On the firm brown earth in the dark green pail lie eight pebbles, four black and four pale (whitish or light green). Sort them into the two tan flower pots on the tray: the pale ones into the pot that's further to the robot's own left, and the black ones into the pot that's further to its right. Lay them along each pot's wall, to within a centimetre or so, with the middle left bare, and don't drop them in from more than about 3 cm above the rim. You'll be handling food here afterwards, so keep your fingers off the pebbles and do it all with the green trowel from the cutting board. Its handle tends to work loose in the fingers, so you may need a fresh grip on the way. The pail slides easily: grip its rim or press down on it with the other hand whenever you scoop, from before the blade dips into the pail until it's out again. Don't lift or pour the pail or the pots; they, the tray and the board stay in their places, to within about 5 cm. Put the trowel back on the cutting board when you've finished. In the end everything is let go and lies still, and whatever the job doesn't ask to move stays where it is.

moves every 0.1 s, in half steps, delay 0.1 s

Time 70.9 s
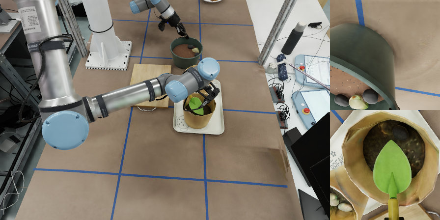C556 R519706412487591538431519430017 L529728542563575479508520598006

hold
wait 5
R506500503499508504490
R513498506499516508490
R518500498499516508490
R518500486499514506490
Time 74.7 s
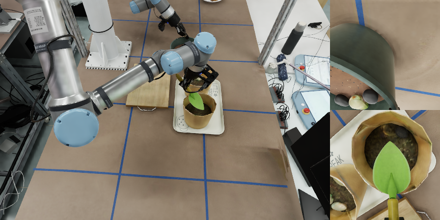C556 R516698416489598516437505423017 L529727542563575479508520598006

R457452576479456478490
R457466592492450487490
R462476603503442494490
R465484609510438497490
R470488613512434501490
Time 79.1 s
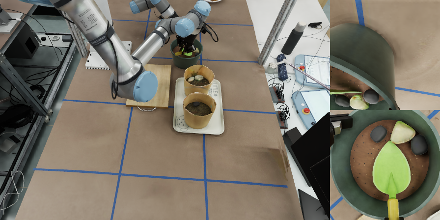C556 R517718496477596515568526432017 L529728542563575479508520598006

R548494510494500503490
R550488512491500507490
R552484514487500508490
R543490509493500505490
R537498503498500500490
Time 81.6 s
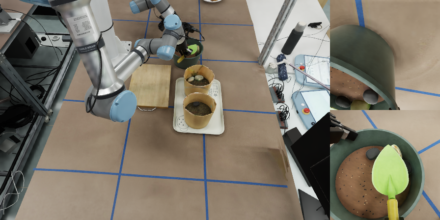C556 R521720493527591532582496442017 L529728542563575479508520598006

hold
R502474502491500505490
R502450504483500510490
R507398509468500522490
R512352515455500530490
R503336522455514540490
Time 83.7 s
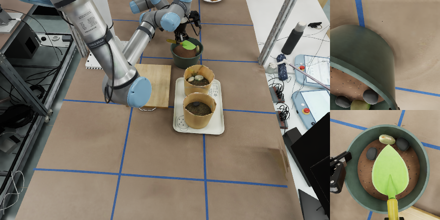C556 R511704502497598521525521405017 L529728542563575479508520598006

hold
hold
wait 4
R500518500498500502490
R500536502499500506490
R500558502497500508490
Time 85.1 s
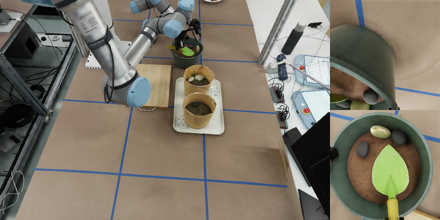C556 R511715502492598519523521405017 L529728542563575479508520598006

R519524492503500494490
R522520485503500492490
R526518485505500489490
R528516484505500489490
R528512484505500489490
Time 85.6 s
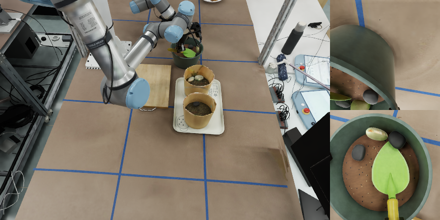C556 R513719501495598521524522405017 L529728542563575479508520598006

R526510485503500492490
R517506488496496486490
R509504489490492483490
R501504490480486470490
R491502493471482461490
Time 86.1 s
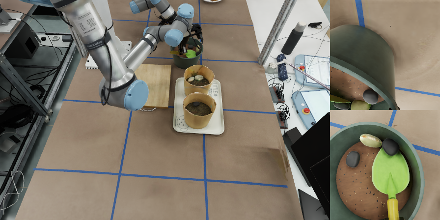C556 R516721499501598520527519406017 L529727542563575479508520598006

R487498494468480454490
R485494492467480448490
R479494495477486444490
R474494499489490443490
R472490503500494448490
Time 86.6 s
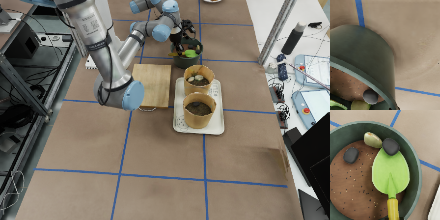C556 R514722498523597507537497407017 L529727542563575479508520598006

R471486508506496455490
R477486507508498469490
R485488506506500481490
R490492503505500489490
R496494502503500494490
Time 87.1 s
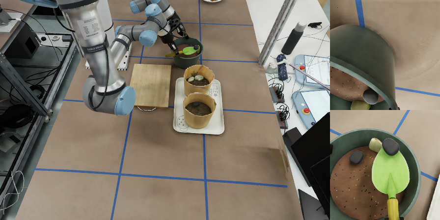C556 R510721498543590508538490408017 L529727542563575479508520598006

R498496502
R498496502
hold
hold
hold
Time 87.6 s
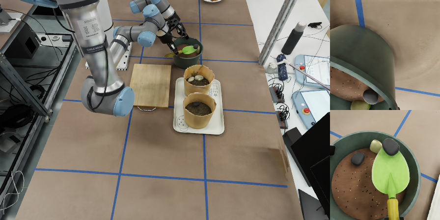C556 R510720498545589509538491408017 L529727542563575479508520598006

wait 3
R502486498
R501472496504500498490
R502448471505502495490
R505428447509502493490
R508436400507504493490
R509446364505504493490
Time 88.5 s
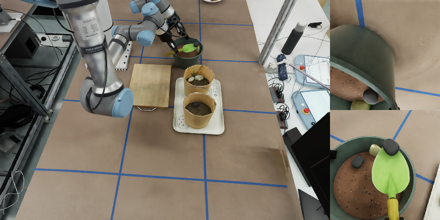C556 R510715496546588511537492408017 L529727542563575479508520598006

R511462331503504496490
R511474309
R511482295502504500490
R512486289500506500490
R512488285
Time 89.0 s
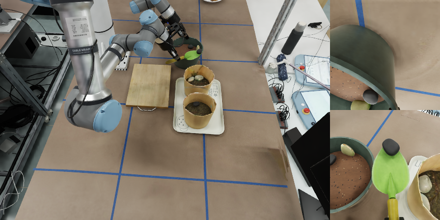C556 R511710471548587512535493407017 L529727542563575479508520598006

R512490285
R511490283500506500490
R511492283
R509492283500506500490
R509494281
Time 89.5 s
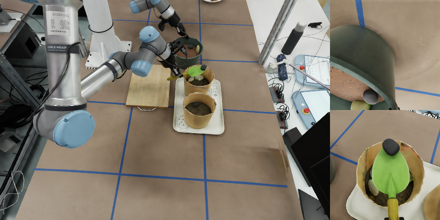C556 R513708439548587511533494406017 L529727542563575479508520598006

R509494281500506502490
R509494283500506502490
R509496299498506502490
R508498318499506504490
R508510358498504512490
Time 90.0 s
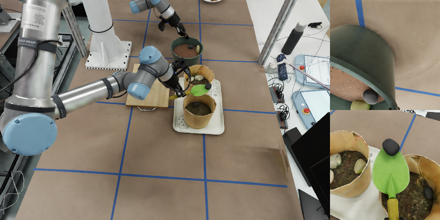C556 R515707407548587510530494405017 L529727542563575479508520598006

R507522394495504523490
R510528432492502535490
R513530460489502544490
R518520480488502550490
R521512491486502552490
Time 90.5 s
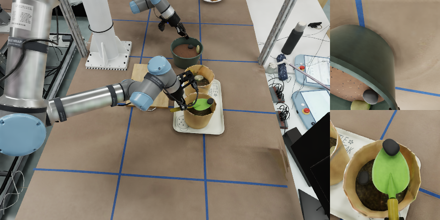C556 R516710393536593506530495405017 L529727542563575479508520598006

R522506499489502554490
R523502503492504551490
R521502505500508550490
R521502505504510548490
R519502506509514543490
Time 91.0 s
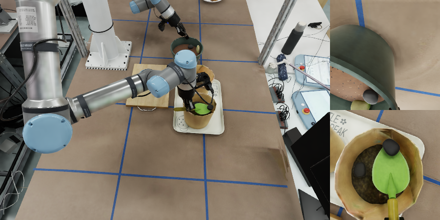C556 R519712392509600501529498404017 L529727542563575479508520598006

R519502506513516539490
R517504506516518532490
R515504506520518528490
R513504504519518524490
R512504502521518522490
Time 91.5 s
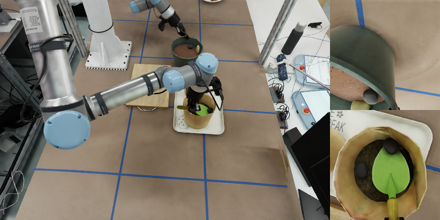C556 R521713394490599508521510403017 L529727542563575479508520598006

R500498504514514518490
R491494505508510517490
R491476509498506529490
R496460515491504539490
R490454515489502538490
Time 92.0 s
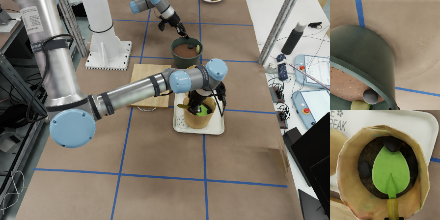C556 R521712395480597515513517402017 L529727542563575479508520598006

R482454516490500533490
R481464512493500523490
R485478506496500513490
R492486503497500506490
R496492500
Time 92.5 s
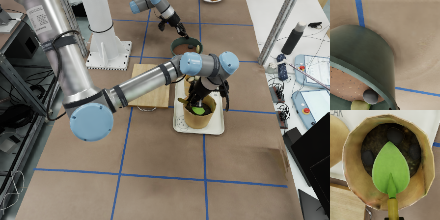C556 R519707397465593510510515402017 L529727542563575479508520598006

R500496500
hold
hold
hold
hold
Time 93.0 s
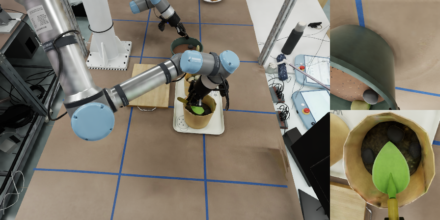C556 R519706397464593510510514402017 L529727542563575479508520598006

hold
R506500499498496502490
R514498498495492505490
R522500497495494505490
R530500496496494502490
R536502496
R537502493
R530502494
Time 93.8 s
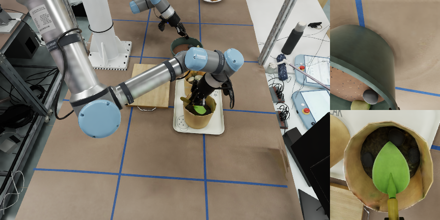C556 R522706397463593507513512402017 L529727542563575479508520598006

R522502495
R500498498
R482494500
R468490504
R456486505
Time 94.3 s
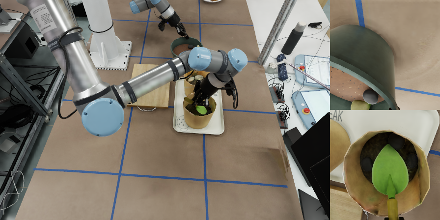C556 R524705396463593506514512402017 L529727542563575479508520598006

R462490505
R472496503
R482500502
R488502501
R492502501
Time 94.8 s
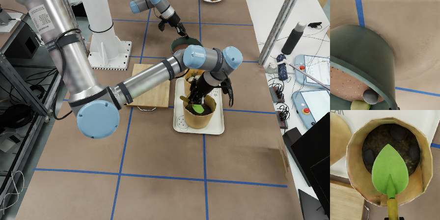C556 R520704397463593506514512402017 L529727542563575479508520598006

R494502501
R496502500
hold
hold
hold
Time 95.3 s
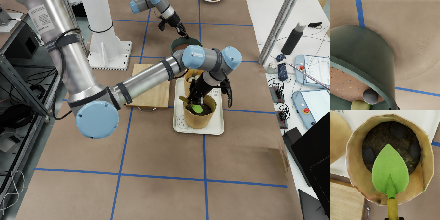C556 R519704397463593506514512402017 L529727542563575479508520598006

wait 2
R494496499495494495490
R488492498492486487490
R479482493487474473490
R470476488483464462490
R462456485486466449490
R457440481490468439490
R459432495496474438490
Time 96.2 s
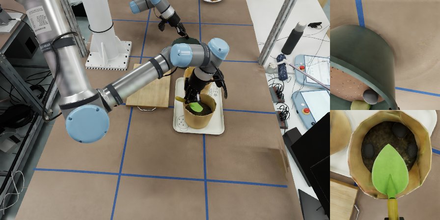C556 R516701395476597496527503404017 L529727542563575479508520598006

R463430511501478441490
R476442553505478457490
R489458592509478475490
R500472631511478489490
R507484656512476499490
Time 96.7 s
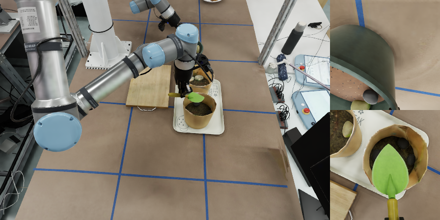C556 R511693399502600495539495408017 L529727542563575479508520598006

R514488674512476502490
R515492682511476507490
R517494685511476509490
R517498685511476509490
R517498687511474509490
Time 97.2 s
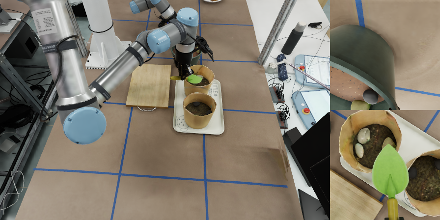C556 R513691425501600502550501413017 L529727542563575479508520598006

R520500689511474509490
R520500689511474511490
R520500691513474510490
R522500691513474510490
R522500693513474508490
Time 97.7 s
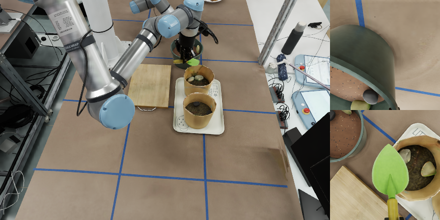C556 R516691453495600508561509421017 L529727542563575479508520598006

R522506693511476509490
R522512695511476509490
R518540679509480507490
R515568665507484507490
R510578628506488503490
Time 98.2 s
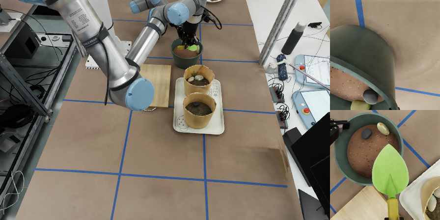C556 R519693481489599512569516430017 L529727542563575479508520598006

R506582596504492501490
R504562562
R501542538
R500522520
R501510512
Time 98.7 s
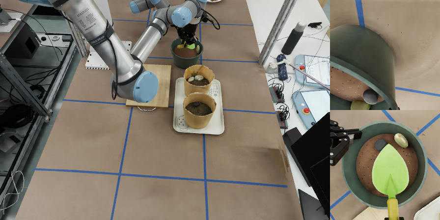C556 R519704495487598514572519433017 L529727542563575479508520598006

R503504506
R502502504
hold
hold
hold
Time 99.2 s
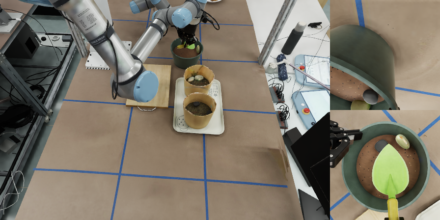C556 R520705496487598514572519433017 L529727542563575479508520598006

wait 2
R499488510493510505490
R500478520485518510490
R503462538472534516490
R507450554462546521490
R512444567455554526490
R518440576451560528490
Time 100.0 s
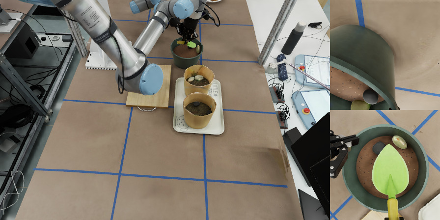C556 R520701500483598506563516424017 L529727542563575479508520598006

R525442584447562529490
R531442587447562529490
R532462577455554526490
R528482565462544521490
R522508544473530513490
